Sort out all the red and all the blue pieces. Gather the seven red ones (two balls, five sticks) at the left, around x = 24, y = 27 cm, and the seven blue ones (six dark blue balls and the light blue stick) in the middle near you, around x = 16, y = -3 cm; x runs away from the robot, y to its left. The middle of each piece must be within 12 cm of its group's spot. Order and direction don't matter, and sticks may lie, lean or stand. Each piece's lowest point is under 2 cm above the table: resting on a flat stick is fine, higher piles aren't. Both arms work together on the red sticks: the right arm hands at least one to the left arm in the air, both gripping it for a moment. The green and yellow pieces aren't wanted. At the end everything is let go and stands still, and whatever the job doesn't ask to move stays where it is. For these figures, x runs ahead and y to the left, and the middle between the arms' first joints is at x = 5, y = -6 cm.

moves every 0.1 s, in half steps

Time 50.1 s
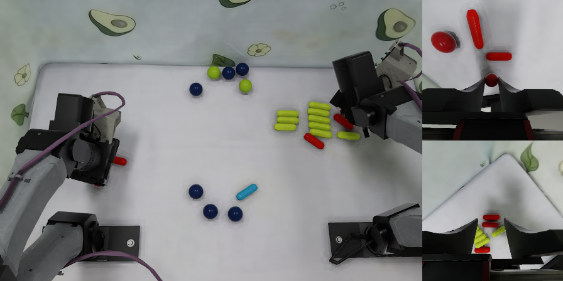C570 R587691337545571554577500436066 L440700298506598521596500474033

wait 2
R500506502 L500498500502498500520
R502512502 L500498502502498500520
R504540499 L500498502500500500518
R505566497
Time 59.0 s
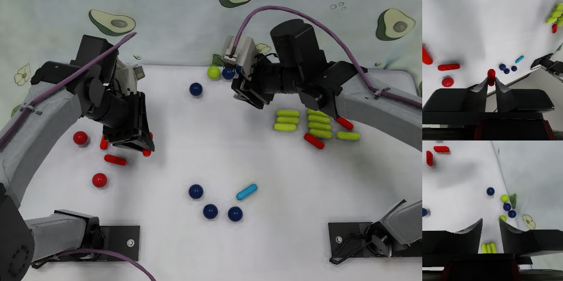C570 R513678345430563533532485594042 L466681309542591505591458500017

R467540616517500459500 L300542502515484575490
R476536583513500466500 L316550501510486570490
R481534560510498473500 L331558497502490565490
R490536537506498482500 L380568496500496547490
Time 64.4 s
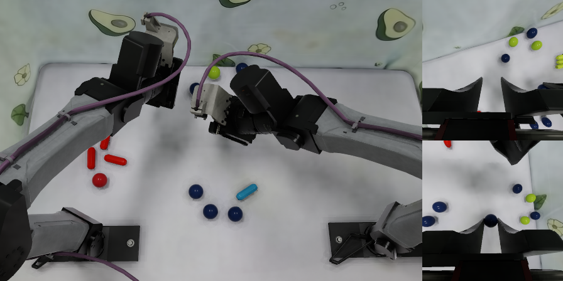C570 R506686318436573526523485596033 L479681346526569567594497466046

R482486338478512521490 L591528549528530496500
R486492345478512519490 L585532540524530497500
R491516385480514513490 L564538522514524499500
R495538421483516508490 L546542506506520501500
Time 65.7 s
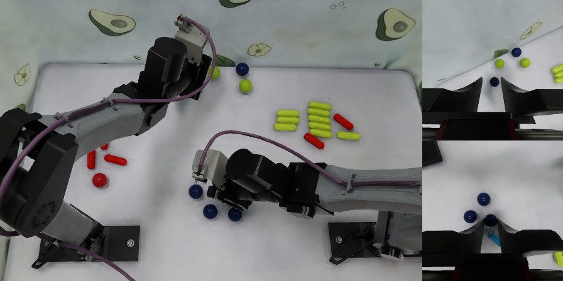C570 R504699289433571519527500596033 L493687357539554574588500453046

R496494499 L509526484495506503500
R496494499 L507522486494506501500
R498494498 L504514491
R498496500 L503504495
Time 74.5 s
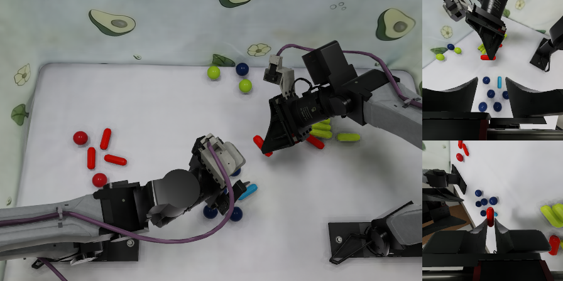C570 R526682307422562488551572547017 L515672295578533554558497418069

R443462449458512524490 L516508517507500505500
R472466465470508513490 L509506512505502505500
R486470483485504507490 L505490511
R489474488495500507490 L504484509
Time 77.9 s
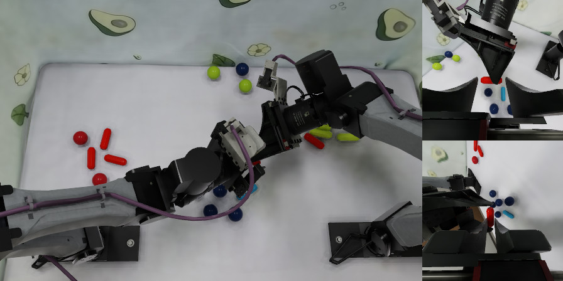C570 R520677302417553483546583532017 L523675303578533553556499417069

L500506500
L500506500
L500506500
L500506500498500502460
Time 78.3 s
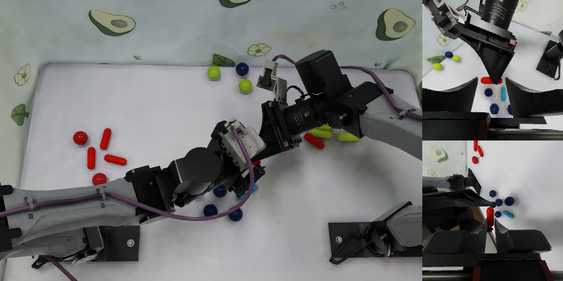C570 R520677302417553483546583532017 L523675303578533553556499417061

L500506500498500500460
L500506500500500500460
L500506500498500500460
L500506500498500502460
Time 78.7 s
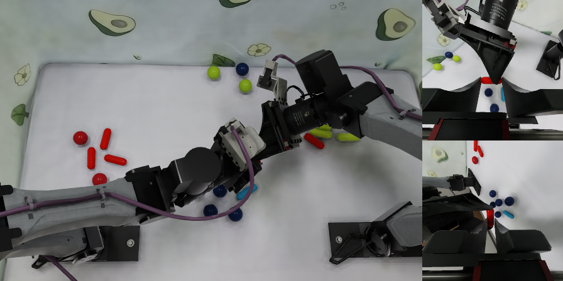C570 R521677302417553484546582533017 L523675303579532553556500417051

L500506500498500500460
R500500500500500500521 L500506500
R500498502500500500521 L500506500
R500498502500500500517 L500506500
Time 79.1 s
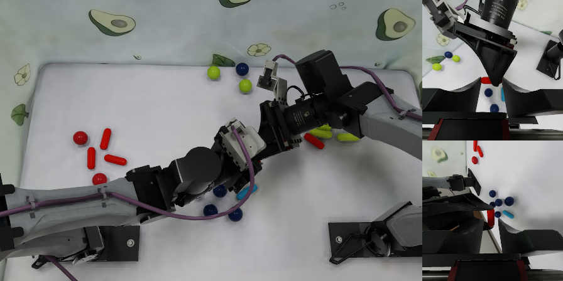C570 R521677302417553484546582533036 L523675303579533552556499417051

hold
R515480513502500502500 L483514489499498504490
R530464524505502503500 L467524479498498509490
R535452535511502504500 L445516473496494511490
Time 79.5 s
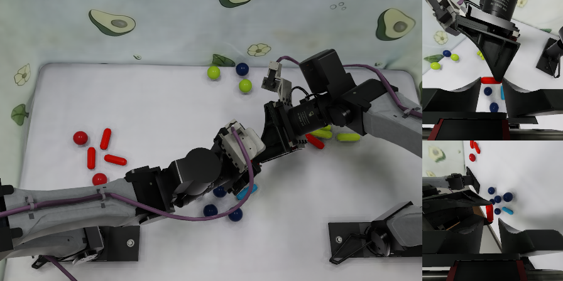C570 R524677302418555483549582529037 L522677302578536551555500417051

R534448543520504506500 L425506478496490509490
R510460555529510500500 L409484506492480508490
R491472568535518492500 L391478537485472514490
R480484595545534480511 L357492559475460524490
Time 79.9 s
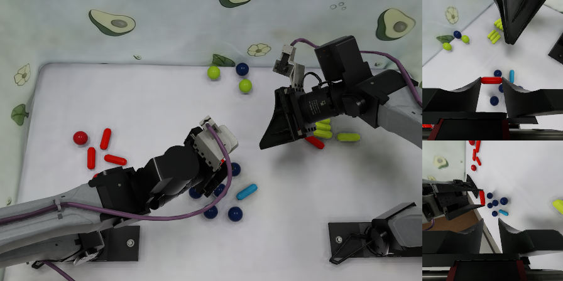C570 R526672309418557495552577538039 L503679304565551556565501424051

R478492614548550469511 L342488564471454525490
R482498627551560462507 L342484554466454522490
R486504638554566457500 L342492546464456522490
R490508648557568454500 L348500534460458521490
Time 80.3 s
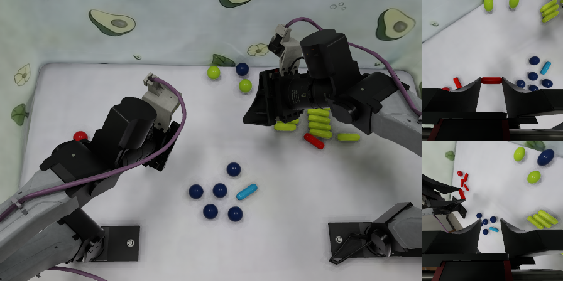C570 R520672325430565531571555544048 L472680313533575558587500450051

R495516653557568452500 L352508525458462522490
R502528653556566448500 L358516514453464519490
R508528652558564448500 L358520505451464517490
R507524650559558446500 L361522494449464511490
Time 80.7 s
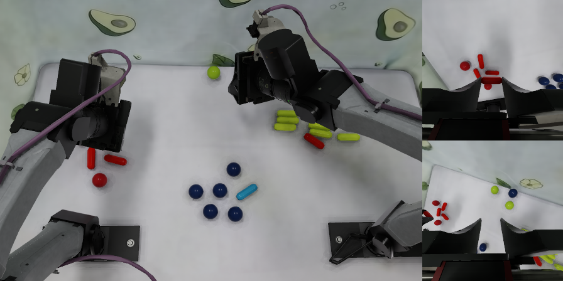C570 R516675343453564561588530537048 L448684315510591540597500476051

R512522643559552442500 L362524486449464509490
R515518630553546443500 L372528476450466505490
R518516615549540446500 L379532472451468503490
R521512585537530455500 L411548477466480502490
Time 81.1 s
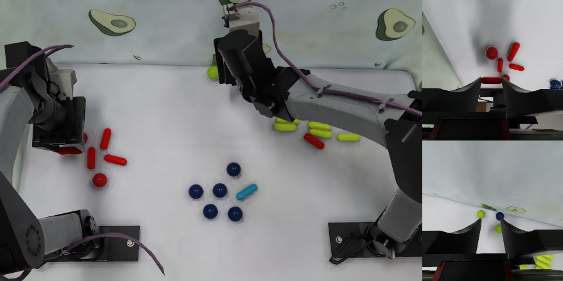C570 R514680363484550585598496521048 L423690311501600509600498506051

R522512561525524464500 L435562486476488503490
R528528533512516473500 L467566489489500505490
R528546516506512480500 L486570483490502502490
R524548507501508485500 L500554471488504501490
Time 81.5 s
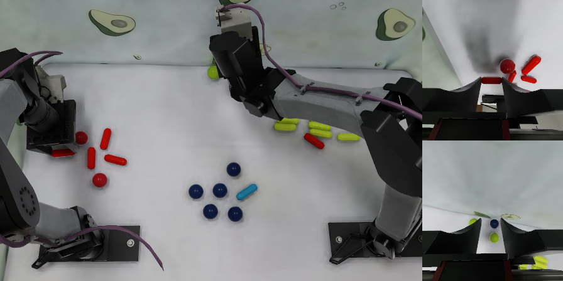C570 R516682368493544590598485515048 L417700313501600506599499511051

R525552501497508486500 L502536471488504501490
R521544501497506488500 L501520475490504502490
R517534504498506490500 L499514478492504502490
R517532504498506490500 L501512477492504502490
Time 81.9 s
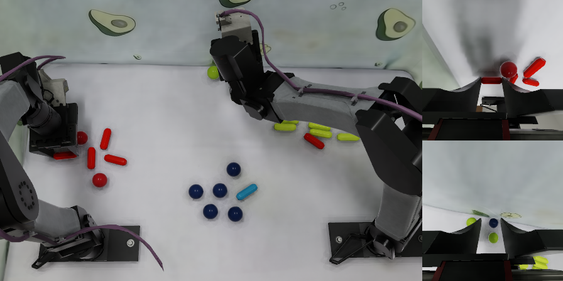C570 R516684368494544590598484515048 L417702313501600505599499511051

R517530502498506490500 L501512475492504502490
R517532502498506490500 L501512475492504502490
R517532502498506490500 L501510477492504502490
R515526503498506492500 L500506484494504501490
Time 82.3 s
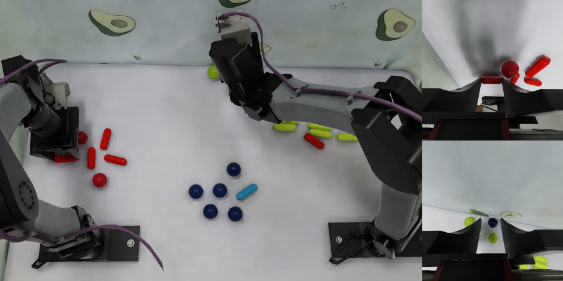C570 R517687368496545589597481514048 L418703311501600503600499510051

R511514502499504494500 L500502490
R505502503 L500502492
L501500496
hold
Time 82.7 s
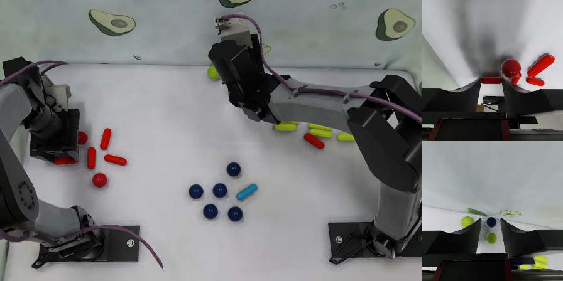C570 R518688368498545589597479513048 L417704310500600502600500509051

hold
hold
R498506500 L500498500500500500520
R498514502498498502500 L500498502500500500520
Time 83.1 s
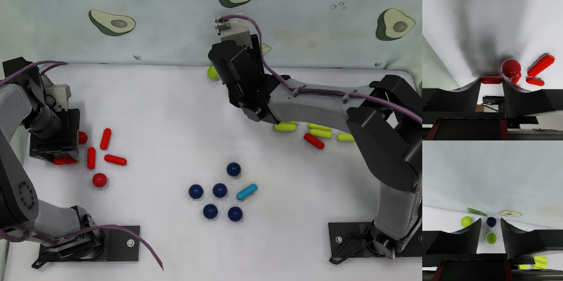C570 R518689368498545589597479513048 L417704310500600502600500509061

R502538502 L500498502500500500518
R504560499498496502500 L499496504
R509566496496496501500 L496470511502498502500
R513558495493496497500 L496444517505498503500
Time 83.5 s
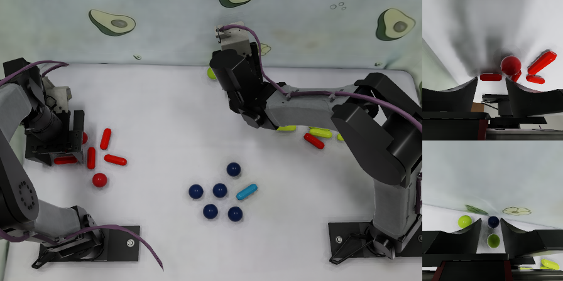C570 R518695368497544590597480513048 L418703309501600499600499509070

R508528498496496501500 L498416527513502503500
R502508502 L502396534522504505500
R502502502498498502500 L529414528532512505500
R509502502500502500500 L555440527538522504500
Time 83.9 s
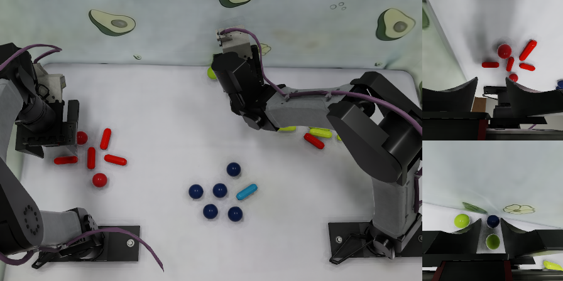C570 R519698368497545589597480513048 L420690310499600506600501504070

R508502500 L583454522545532500500
R506502501 L602464516548536493500
R506502501500500500460 L603470520549534489500
R506502501500500500460 L596474517544530486500
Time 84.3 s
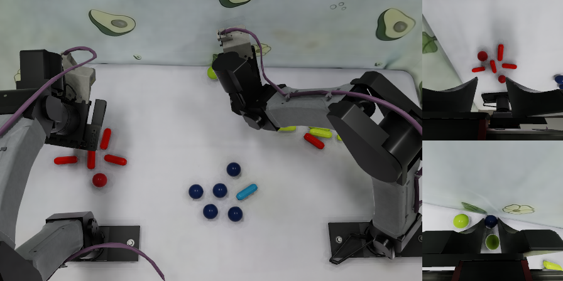C570 R519698368497545589597480513033 L432684313501595530599504484070

R504502501500500500468 L570484509528520486500
R504502501500500500468 L548492504516512488500
R495462507505500505468 L528496504508504490500
R485422516511500512490 L519498504505502493500
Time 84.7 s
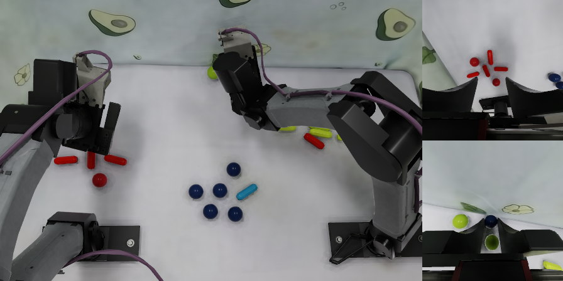C570 R520698368498545589597480513033 L440682314508591540597503475070

R477390509509500512490 L515496503505500493500
R470356505509500514490 L513498503505500493500
R450344480505490521490 L513498503505500493500
R440354454499482525490 L513496503505500493500
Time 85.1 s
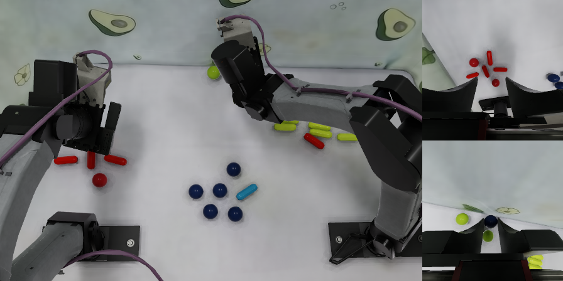C570 R521688366498550587596477515033 L441682314509591541597502475070

R432406397480466521490 L511496502
R422450356463454519490 L506498501
R408458336457446518490
R399454332455442518490
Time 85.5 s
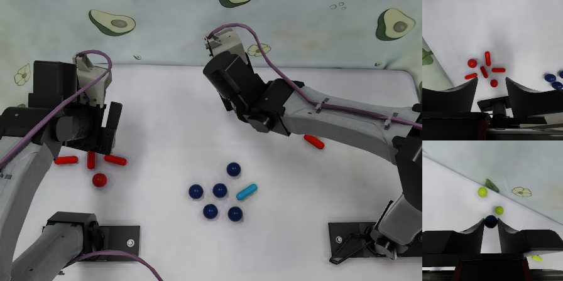C570 R513685343482568571590481540033 L442682314511590542597500475070

R399478326449440509490
R397496326445438502490
R404496337451442501490
R410502348455446500490
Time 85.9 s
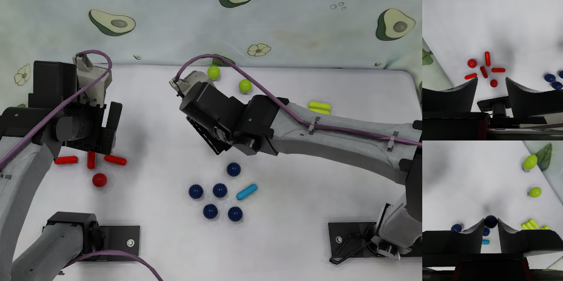C570 R504687319471585544575491566033 L442682314511590542597500475070

R438532387467460497490
R460554421477472499490
R476556456486484501490
R489556472492492500490
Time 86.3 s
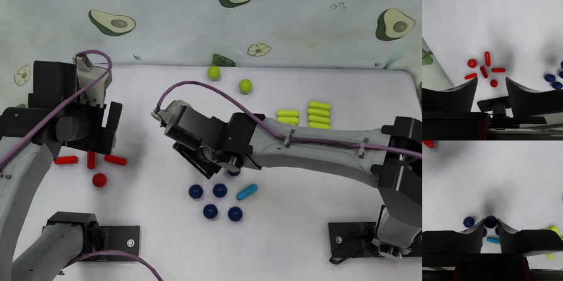C570 R497696305468591527563499578033 L442682314511590542597500475070

R495536479494494499490
R496518482496494501490
R492504483497494503490
R491498486498496502490
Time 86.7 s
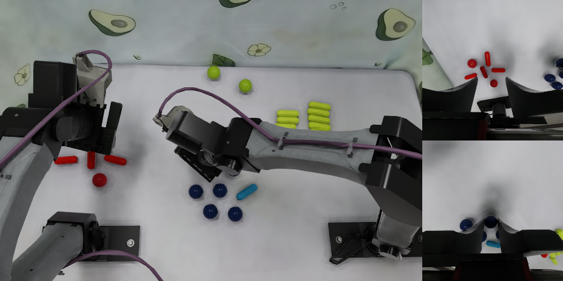C570 R497700305468591526563500578033 L442682314511590542597500475070

R491496486
R491496486
R491496488
R494496493
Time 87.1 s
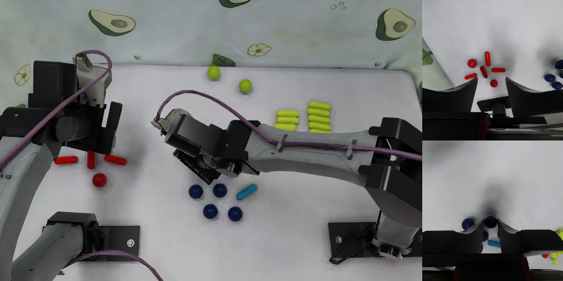C570 R497700303468591525561500579033 L442682314511590542597500475070

R497496497
R498496498
R498496500
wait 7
R496494501500500502520
R496492501500500502520
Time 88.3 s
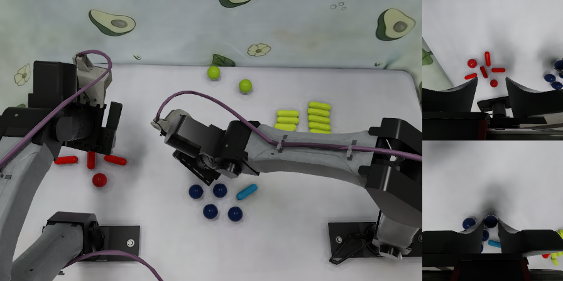C570 R497700303468591525561500579042 L442682314511590542597500475070

R496492501500500502518
R496490501
R487446505502500510500
R479400509505500515500
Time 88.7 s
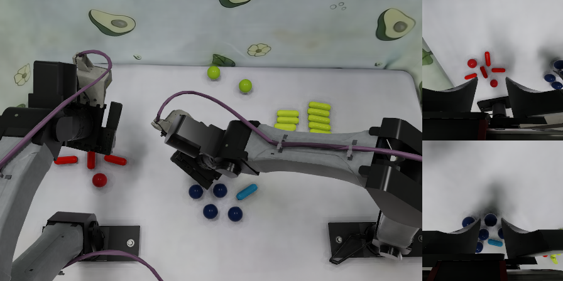C570 R497700303469592524561500579052 L442682314511590542597500475070

R489378517508508517500
R502372526510516516500
R556420530500542502500
R600468533492566492500
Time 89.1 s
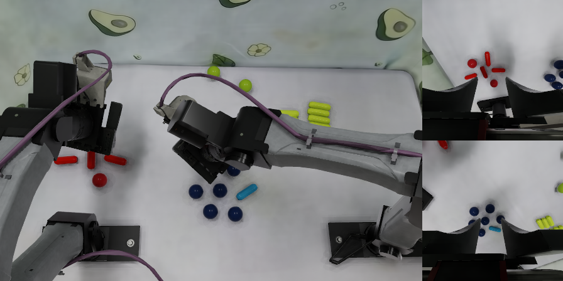C570 R501684303470592526567502574052 L442682314511590542597500475070

R629490547485592489514
R647496551481606490514
R645496545478610495508
R640496540475612499500
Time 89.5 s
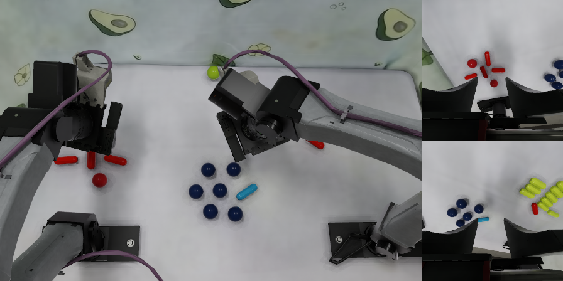C570 R525684310491597524595501531066 L442682314511590542597500475070

R639500536474612504500
R639504532473612506500
R636508529474608510500
R631510526476604512500
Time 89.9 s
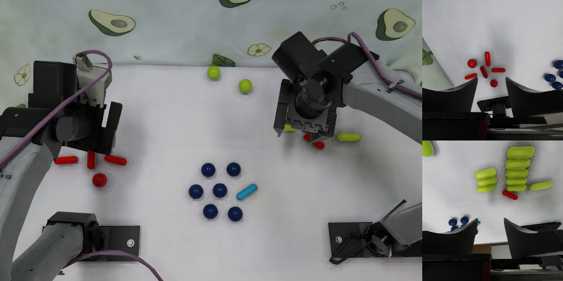C570 R550685317501599511596502471066 L442682315511590542597500475070

R605512519480584513500
R579510513486566511500
R541528501487540507500
R520546496488522503500
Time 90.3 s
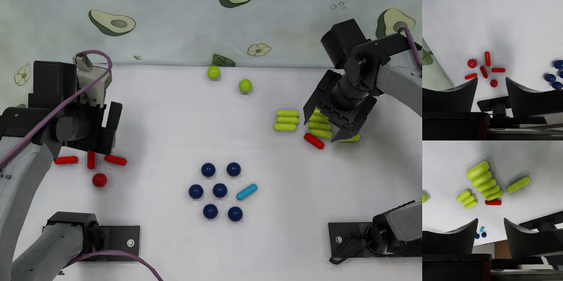C570 R562688320499600504581503441066 L442682315511590542597500475070

R506544492490510500500
R508540490489506498500
R510526492491506498500
R509518494494506499500
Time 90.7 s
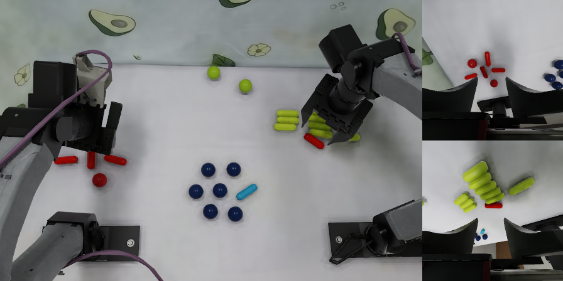C570 R562692320498600502580503440066 L442682315511590542597500475070

R509514494496504499500
R509514494495504497500
R511514493495504497500
R511512493495504497500
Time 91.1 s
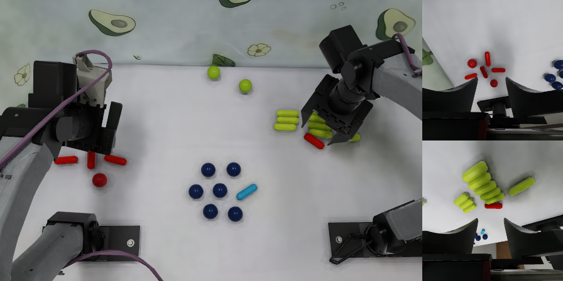C570 R562692320498600502579503439066 L442682315511590542597500475070

R509512494495504497500
R505508497
R504504499
hold
